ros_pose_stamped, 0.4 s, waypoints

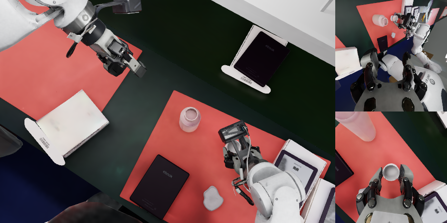R 436 -82 55, 35 49 -80, 82 -57 1, 46. L 405 215 324, 0 -68 -73, -2 -73 68, 64. Camera 208 -2 1017, 22 14 -97, 53 -85 0
right_pose: {position: {x: 0.4360, y: -0.0823, z: 0.0547}, orientation: {x: -0.839, y: -0.441, z: -0.285, w: 0.145}}
right_gripper: {position: 0.0455}
left_pose: {position: {x: 0.4049, y: 0.2149, z: 0.3242}, orientation: {x: 0.931, y: -0.010, z: 0.006, w: 0.365}}
left_gripper: {position: 0.0644}

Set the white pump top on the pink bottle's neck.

right_pose: {position: {x: 0.4060, y: -0.0499, z: 0.1455}, orientation: {x: -0.754, y: -0.373, z: -0.462, w: 0.279}}
right_gripper: {position: 0.0000}
left_pose: {position: {x: 0.3865, y: 0.1699, z: 0.3150}, orientation: {x: 0.892, y: 0.029, z: -0.124, w: 0.433}}
left_gripper: {position: 0.0631}
